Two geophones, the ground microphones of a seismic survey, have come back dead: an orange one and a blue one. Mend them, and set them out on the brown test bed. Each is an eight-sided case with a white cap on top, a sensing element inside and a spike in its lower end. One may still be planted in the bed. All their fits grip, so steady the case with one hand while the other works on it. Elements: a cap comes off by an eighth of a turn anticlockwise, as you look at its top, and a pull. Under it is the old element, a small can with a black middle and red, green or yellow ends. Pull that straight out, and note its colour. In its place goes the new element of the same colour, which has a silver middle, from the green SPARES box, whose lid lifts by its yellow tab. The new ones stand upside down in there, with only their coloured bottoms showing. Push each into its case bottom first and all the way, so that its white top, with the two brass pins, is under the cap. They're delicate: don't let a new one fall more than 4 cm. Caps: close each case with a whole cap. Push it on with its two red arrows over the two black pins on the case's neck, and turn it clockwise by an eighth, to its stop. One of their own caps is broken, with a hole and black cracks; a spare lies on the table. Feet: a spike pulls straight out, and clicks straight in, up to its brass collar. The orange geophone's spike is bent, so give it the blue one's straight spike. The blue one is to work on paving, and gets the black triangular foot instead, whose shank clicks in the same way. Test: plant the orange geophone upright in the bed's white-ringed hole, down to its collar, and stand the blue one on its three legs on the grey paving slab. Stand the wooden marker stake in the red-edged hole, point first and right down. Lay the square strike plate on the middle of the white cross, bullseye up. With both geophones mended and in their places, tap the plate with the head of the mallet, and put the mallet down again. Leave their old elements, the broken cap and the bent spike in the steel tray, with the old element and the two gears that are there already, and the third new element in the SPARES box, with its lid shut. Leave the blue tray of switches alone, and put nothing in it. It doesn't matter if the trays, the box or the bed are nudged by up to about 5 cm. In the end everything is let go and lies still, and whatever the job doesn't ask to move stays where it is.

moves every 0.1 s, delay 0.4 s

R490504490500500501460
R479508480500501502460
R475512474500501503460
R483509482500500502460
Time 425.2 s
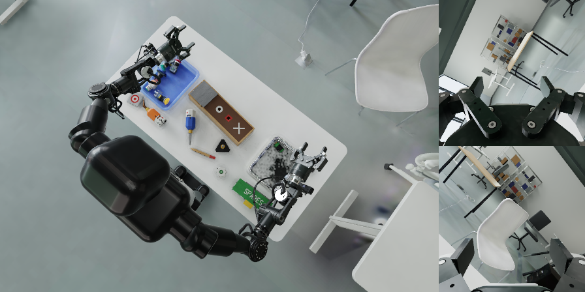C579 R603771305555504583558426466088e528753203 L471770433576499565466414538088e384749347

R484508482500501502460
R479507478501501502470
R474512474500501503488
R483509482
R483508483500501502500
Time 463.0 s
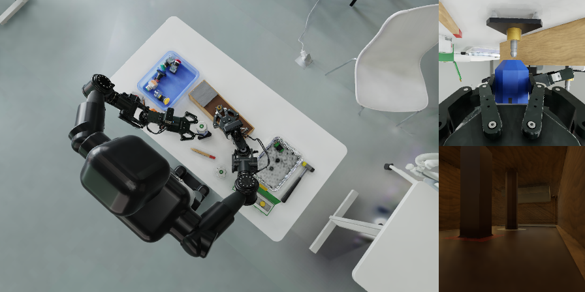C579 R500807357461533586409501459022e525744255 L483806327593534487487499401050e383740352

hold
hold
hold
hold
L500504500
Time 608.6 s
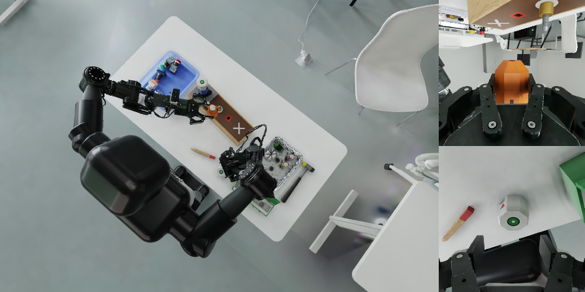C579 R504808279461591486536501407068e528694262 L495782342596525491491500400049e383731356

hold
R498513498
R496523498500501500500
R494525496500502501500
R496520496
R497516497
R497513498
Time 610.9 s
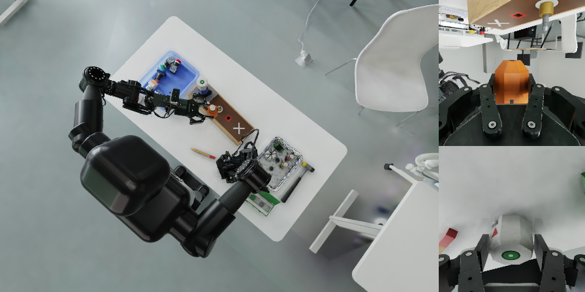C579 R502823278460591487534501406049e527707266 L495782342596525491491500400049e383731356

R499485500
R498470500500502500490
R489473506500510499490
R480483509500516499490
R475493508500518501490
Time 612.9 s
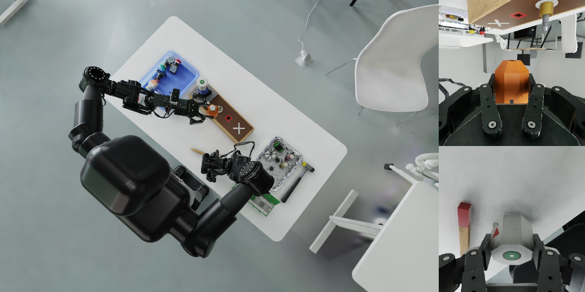C579 R484822284459591507486501401049e529705264 L495782342596525491491500400049e383731356

hold
hold
R499500501500500500525
R500500501500500500525
R500500500500500500521
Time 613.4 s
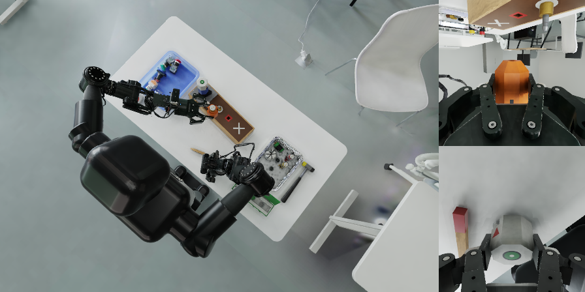C579 R484823284459591507485501401049e530708263 L495782342596525491491500400049e383731356

R500500500500500500505
hold
hold
hold
R499498500501500506500
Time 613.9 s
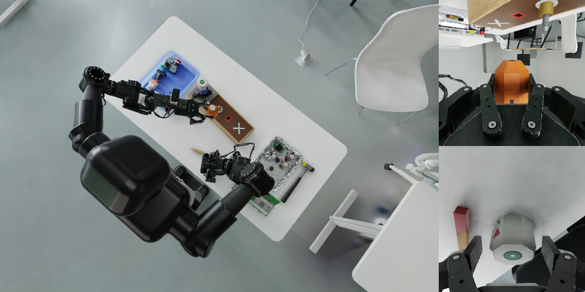C579 R484823284459591507484501401072e530708262 L495782342596525491491500400049e383731356

R499496500502500512500
R503499500502501514500
R504501499502501514500
R503504499502501514500
R502505499502501514500
R502504499501501508500
R503503500
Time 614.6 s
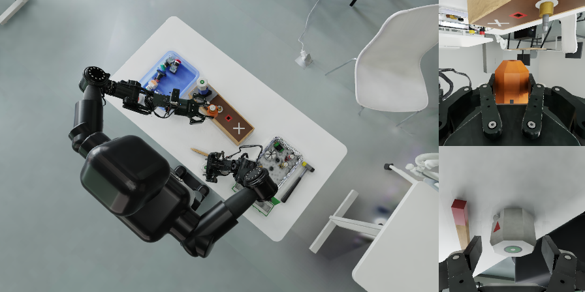C579 R482822285441580510485501401072e534713258 L495782342596525491491500400049e383731356

hold
hold
hold
hold
R500500500500500500460
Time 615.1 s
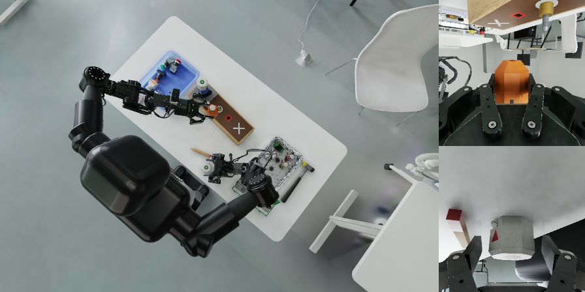C579 R483823284432572512484501401072e536720255 L495782342596525491491500400049e383731356

R500500500500500500460
R500500500500500500460
R500500500500500500460
R500500500500500500460
R500500500500500500460
R500484500
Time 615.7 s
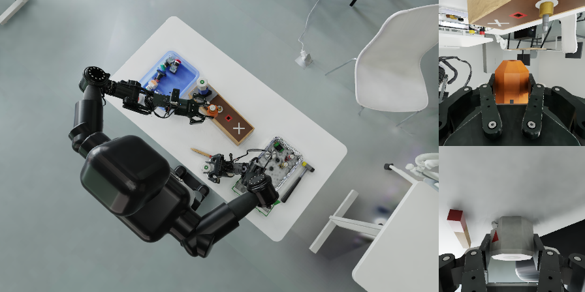C579 R483823284432572512484501401049e536719254 L495782342596525491491500400049e383731356

R500469501
R503459512500503500490
R504456522500507499490
R506454530501509499490e504466489
R506453533501510500490e502468489
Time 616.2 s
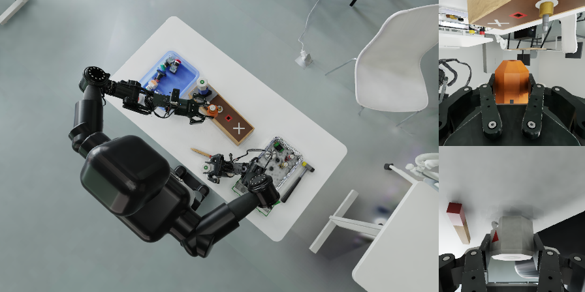C579 R482817284432572511484500401049e536714253 L495782342596525491491500400049e383731356

R507454535501512500490
R506454535501511499490
R506454534501511499490
R506454535501511500490
R506455535501511500490
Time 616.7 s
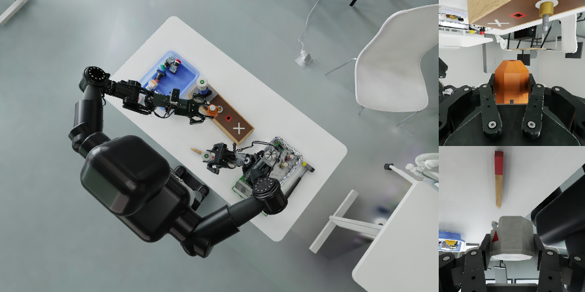C579 R485795299435572523467500406049e537698250 L495782342596525491491500400049e383731356

R507456536501511499490
R507457537501512499490
R506457539501512499490
R506463542500513499490
R506468546500514499490
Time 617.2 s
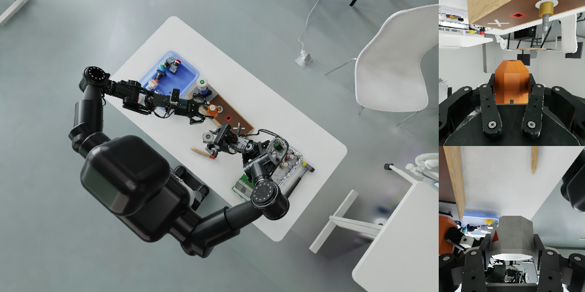C579 R488772316441572536447499415049e534686248 L495782342596525491491500400049e383731356

R504486534501511499490
R501501520501506499490e500509508
R501509510499503500490e504512506
R501507509500503501490
R501506508
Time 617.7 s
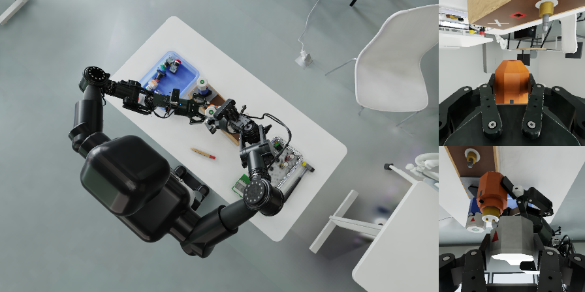C579 R491755337451572550429500430049e529680251 L495782342596525491491500400049e383731356

R500505507500502500490
R500505506500502499490
R500505506500502499490
R500504506499502500490
R500503504
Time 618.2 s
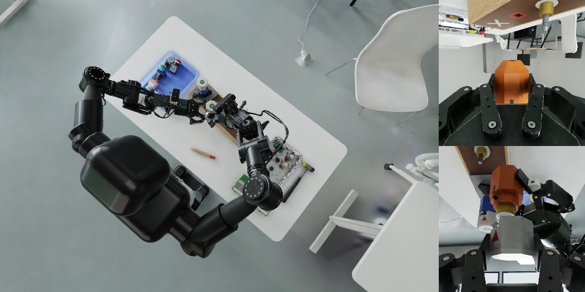C579 R492758342454572552425500434049e529683254 L495782342596525491491500400049e383731356

Re503504500
Re503504498
hold
hold
hold
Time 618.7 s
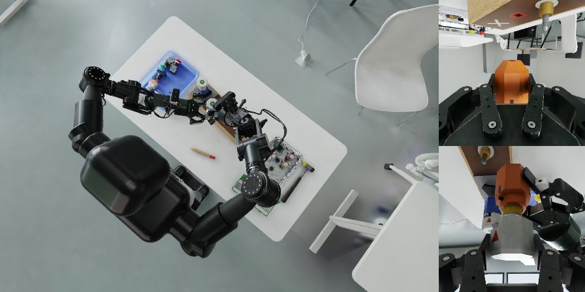C579 R492760344455572553424500435049e529685255 L495782342596525491491500400049e383731356

R502506499
R502511499
R501513498
R500511498
R499508498
R499508499
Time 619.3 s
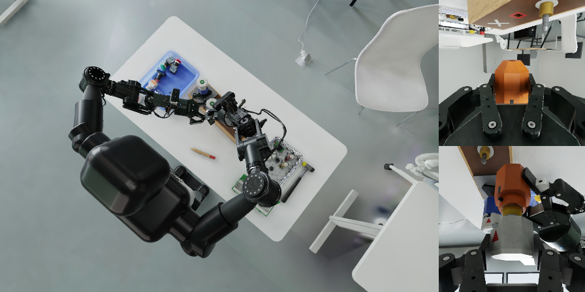C579 R493761344455572553423500436049e530686255 L495782342596525491491500400049e383731356

R498508499
R499508499
R499508499e504508500
R499506499e504507499
R500503499
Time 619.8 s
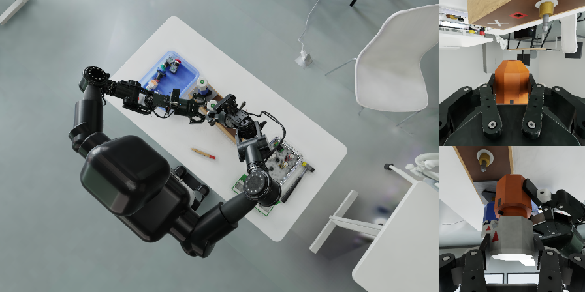C579 R493765344455572553423500436049e530688256 L495782342596525491491500400049e383731356

hold
hold
hold
R500504499
R500506499
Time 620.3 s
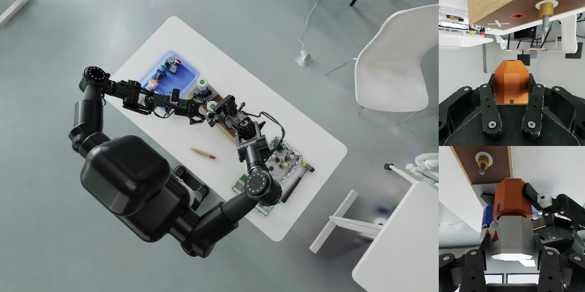C579 R493767344455572553424500436049e531691256 L495782341596525491491500400049e383731356

R500508499
R500510499
R500507499
R500503499
R500503499
R500503499
R500503499
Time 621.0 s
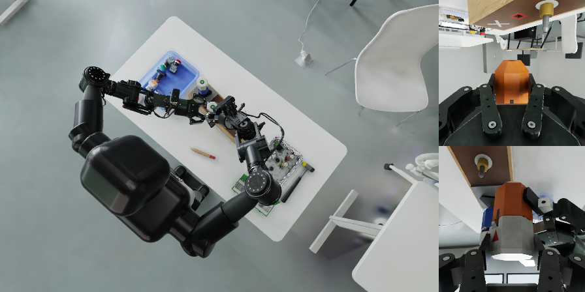C579 R493769344455572553423500436049e532692256 L495782342596525491491500400049e383731356

R500503499
R500503499
R500502499
R500502499
R500502499
R500502499
R500502499
R500502499
R500501499500506500490
R501501499500513500490
R501500498499515500490 L501499498
R500500498499514500490 L501499498
R500501498499514500490
R500501498499514500490
R500501498499514499490
R500501499500514499490
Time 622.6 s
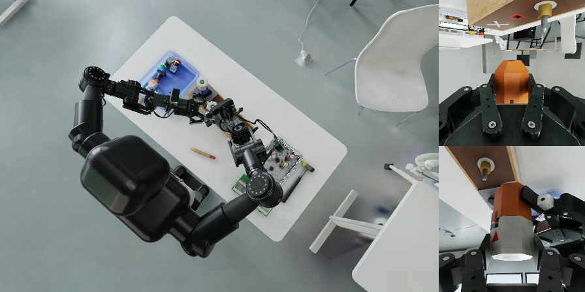C579 R493769344466572561412499453049e532691255 L495782342596525492492500400049e383731356

R500501499500514500490
R500501499499514500490
R499501499499514500490
R499501499499514500490
R499501499499514500490
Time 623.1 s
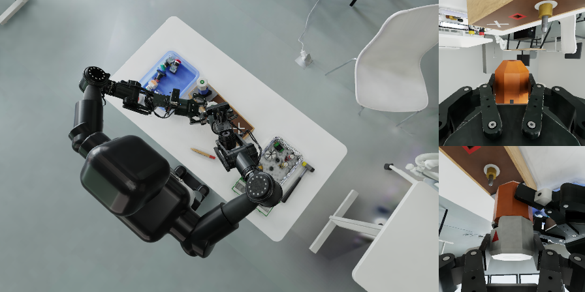C579 R493769344484572568403499478049e531690256 L495782342596525492492500400049e383731356

R499501499500514499490
R499501499500514500490e480489515
R499501499499514500490e476486516
R499501499499507499490
hold
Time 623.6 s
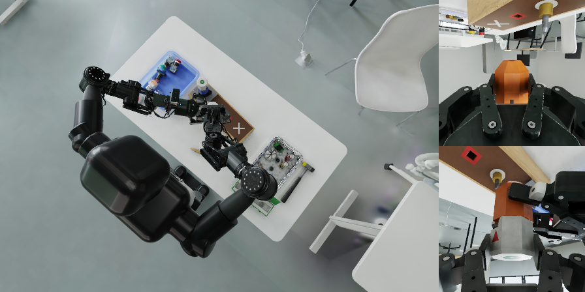C579 R494769344503572569400499504049e527689260 L495782342596525492492500400049e383731356

hold
hold
L500500501500500500518
L500500501500500500518
L499501501500500500515
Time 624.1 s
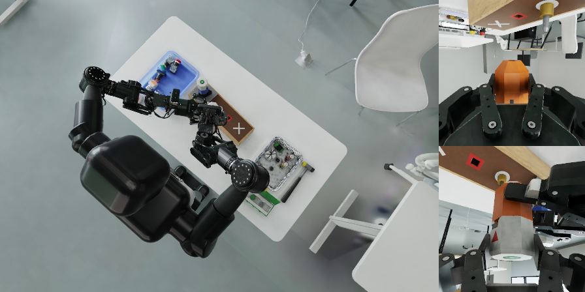C579 R494769343511573568401500516049e522687264 L495782341596525491491500400049e383731356

R498497502 L496509501
R498497502 L497507502
R499498502 L498504502
L498503501
L484499503500499501500
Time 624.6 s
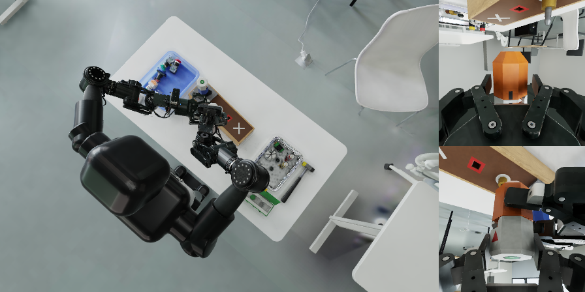C579 R494770343511573567401499517049e522687264 L496780341597523491491500400066e383731356

L470494505499498502500
Re489488502 L464492506499497502500
Re486485503 L478495505
R501498501 L483500508498493505500
L480501511495488509500
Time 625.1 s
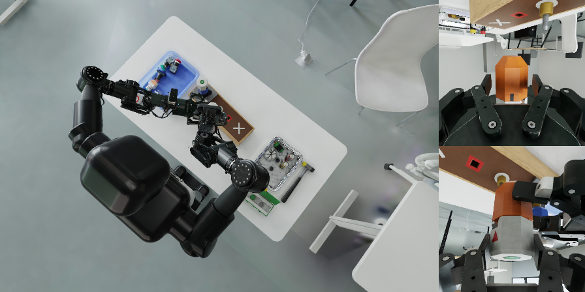C579 R494770343511573568401499517049e521686264 L490780342596525492492499400066e379729356

L480501512494486511500
Re483484502 L483502512494486510500
R508503513500495499490e486489503 L488499510495487508500
R515504527501489497490 L489500509496488508500
R518507525500491499490 L492499507497492506500
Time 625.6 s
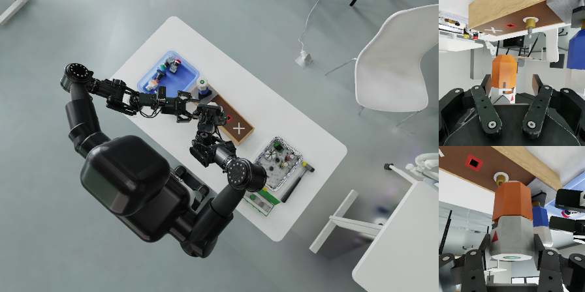C579 R494770343511573568401499516049e519684265 L479781347593537505509492401066e370722355

R514516520499493500490 L491500507496491507500
R512524520500493500490 L489500510496488508500
R508521513500495501490e507523506 L493498506497492505500
R503510504e507514501 L492499507496491506500
R500502501 L487502511495487510500
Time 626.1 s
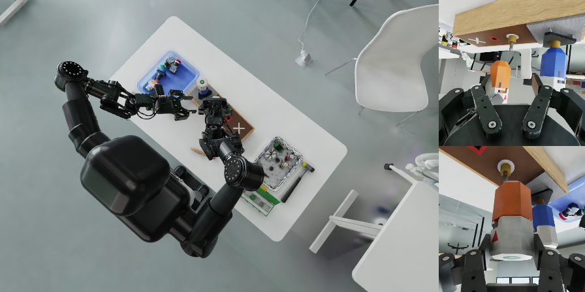C579 R499773353503572569400502502049e518685266 L473782352583552520531487406066e368718355

L485501511495487510500
L485500510495487509500
L482502510495487509500
Re504503498 L481497516497486510500e537443504
Re506505498 L479496516498487509500e523459498
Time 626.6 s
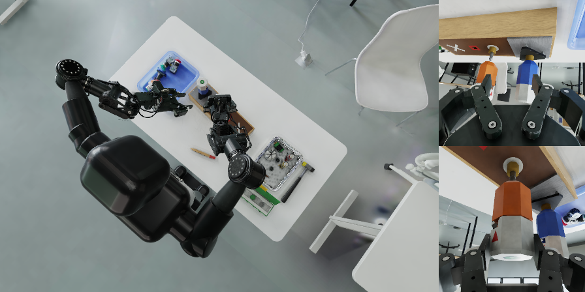C579 R501778357500573569400502497049e520692268 L465784357567567532553486417066e371713356

L477500513498489508500
L484502508498493505500
L481504506498494504500
L471509507497492506500e498488496
L466511506497491507500e498488496
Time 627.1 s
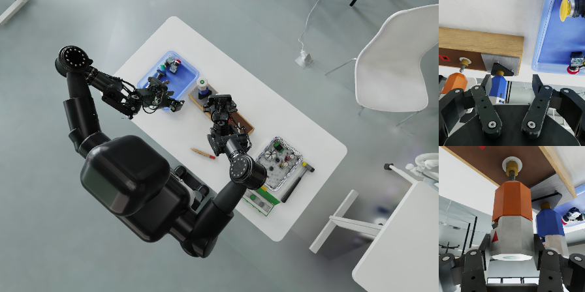C579 R501778356499573569400501498049e521693267 L452788362544581538575490435066e381696357

Re506507497 L469508506499494504500
Re507507497 L468510504498495503500
L465513503497494504500e489495495
L478508502499496502500e500492497
L480505503500498501500
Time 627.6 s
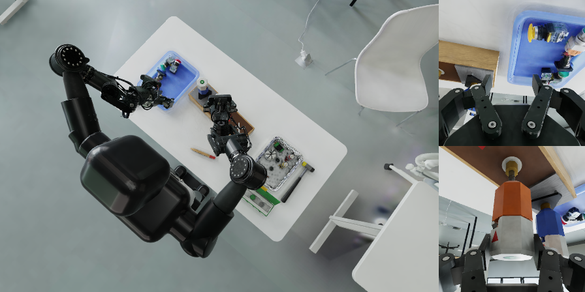C579 R501778357499572569400501497049e521693267 L438792365532586539583495444066e380692356

L474509500500499501500
L465513500499497502500
L478509499498498501500e497496498
Re505506498 L478508500499498501500e498496498
Re506507498 L475508503
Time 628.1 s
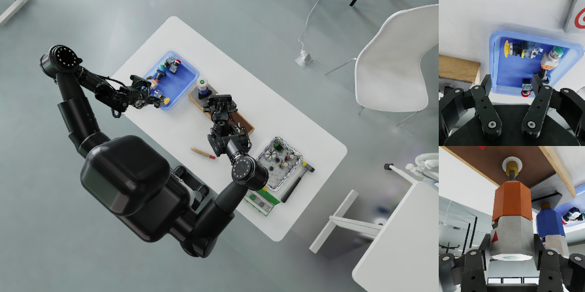C579 R501778357499573569400501497049e523694267 L424797366526588539586497449066e374691354

L466512501500498501500
L477509500499497501500
L478509500
L472511500500498501500
L465512500499497502500
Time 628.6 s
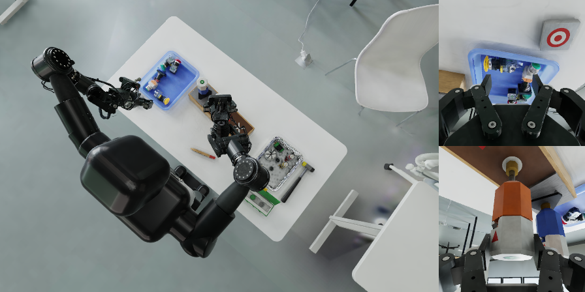C579 R501778357499573569400501498049e524696266 L410803366523589538587498451066e368691352

L478508500
L482507501
L483507500500499500500
Re504505498 L481507500
Re504506498 L486505500
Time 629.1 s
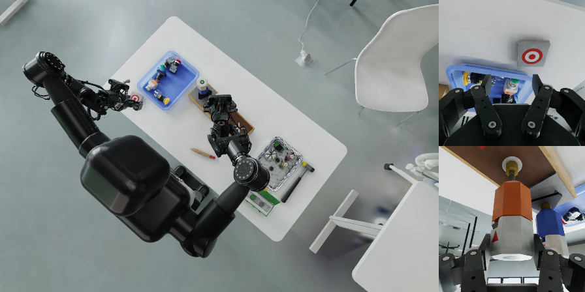C579 R501778357499573569400501498049e524696266 L397808366521590538589499454066e361693349

L489504500
L491503500500499501500
L492502500
L493502501
L493503501
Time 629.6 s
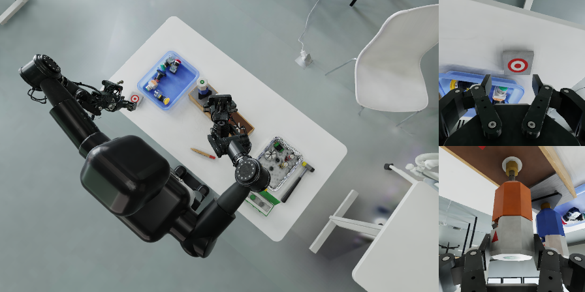C579 R501778357499573569400501498049e525697266 L390811366520590538589499455066e359694348

L493503500e493503496
L495502500e493502496
L496501500
hold
hold
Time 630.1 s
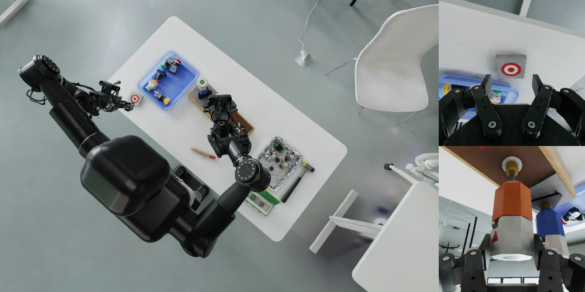C579 R501778357499573569400501498049e525698266 L387812366519591538589500455066e358694347

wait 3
R501502500
R501505500499499500490
R501507500
R501508500
R499509500
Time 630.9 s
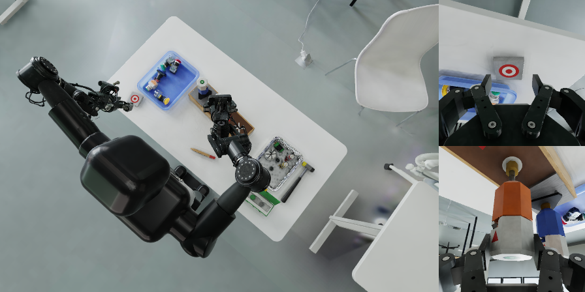C579 R501778357499573569400501497049e525698266 L386812366519591538590500456066e357695346

R499508500
R499505500
R499503500
Re502505499
Re502505499
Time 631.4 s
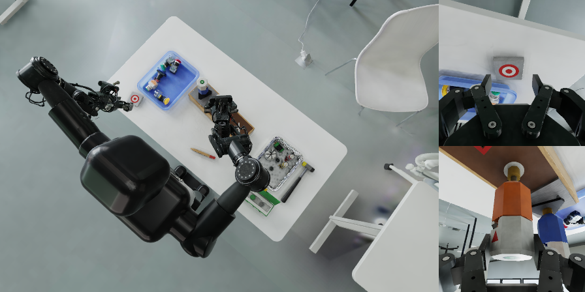C579 R501782357498573568400501497049e525700266 L386812366519591538590500456066e357695346

hold
hold
hold
R500503500
R500506500
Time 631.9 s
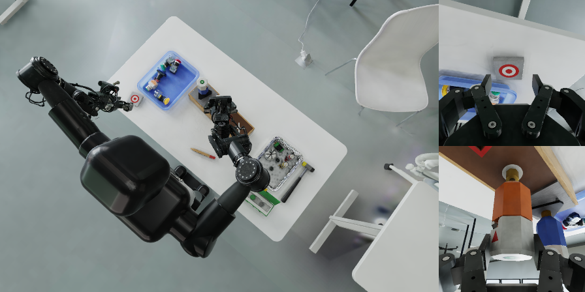C579 R501782356498573568400501497049e526701266 L386812366519591538590500456066e357695346

R499508500
R499509500
R499509500
R499510499
R499507499
